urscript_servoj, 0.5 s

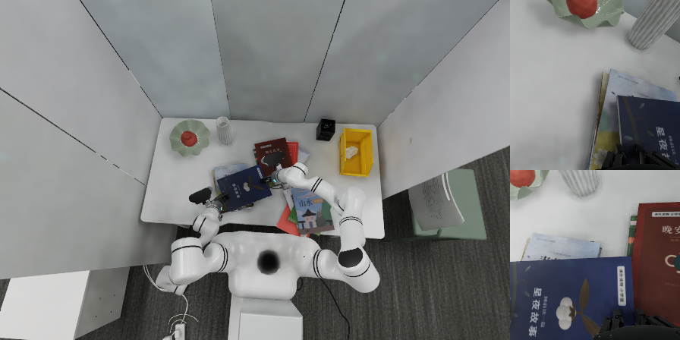R joints 55 108 -129 -69 -124 -61 210, 364 16 74, 16 35 -92, 45 -86 -24, 21. L joints 23 -114 121 123 178 66 -231, 273 213 72, 52 -6 -85, 38 -88 30, 15. Camera 16 49 1310, 30 1 -95, 6 -100 0
servoj([0.9618, 1.8928, -2.2469, -1.2107, -2.1692, -1.0667, 3.6619]) # right
rq_move(168) # right
servoj([0.4039, -1.9947, 2.1145, 2.1388, 3.1073, 1.1478, -4.0244]) # left
rq_move(194) # left

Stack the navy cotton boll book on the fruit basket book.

servoj([1.1359, 2.0556, -2.1986, -0.8661, -2.0474, -0.9655, 3.4088]) # right
rq_move(175) # right
servoj([0.5802, -2.1267, 2.0361, 2.0746, 3.0961, 1.0025, -3.9337]) # left
rq_move(202) # left
